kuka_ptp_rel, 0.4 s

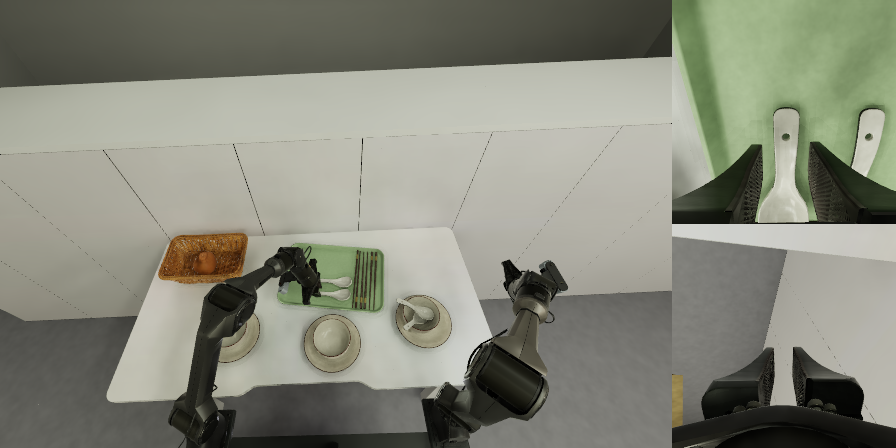R joints -41 79 -56 1 40 37, 262 -537 211, 38 -32 -87, 92 23 32, 14. L joints -27 132 -96 -19 52 -99, 391 32 35, -2 -29 -96, 99 -16 2, 26. Camera -115 -40 987, 65 0 -76, -4 -100 -3

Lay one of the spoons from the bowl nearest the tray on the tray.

R: GRIP(13.2)
L: PTP_REL {A1 -1.86, A2 -2.22, A3 -1.55, A4 1.02, A5 1.76, A6 10.16}
L: GRIP(26.3)
